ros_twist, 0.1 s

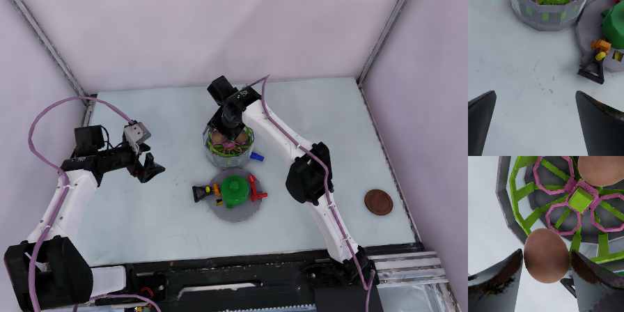R 444 24 130, 38 15 -91, -54 -76 -36, 47. L 344 225 177, 48 -72 -50, -83 -55 -1, 83. Camera -91 5 923, 49 -2 -87, -7 -100 -1

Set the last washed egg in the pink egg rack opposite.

right_twist: {linear: {x: 0.004, y: 0.000, z: 0.001}, angular: {x: 0.00, y: 0.00, z: 0.00}}
right_gripper: {position: 0.041}
left_twist: {linear: {x: 0.000, y: 0.000, z: 0.000}, angular: {x: 0.00, y: 0.00, z: 0.00}}
left_gripper: {position: 0.083}
